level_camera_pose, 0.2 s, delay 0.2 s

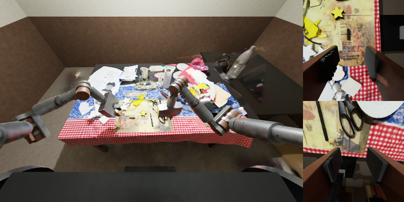R 116 641 349, 1 100 0, 99 -1 17, 40. L -229 634 389, 41 91 0, -2 1 -100, 41. Base. Head 0 52. Camera 769, 1 79 61, 100 -1 0
R529660337501600500599499517040 L443659347541591500498501400041 B500500500 E500500

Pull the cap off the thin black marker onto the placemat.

R536657336501600500599499516042 L442657347541591500498501400040
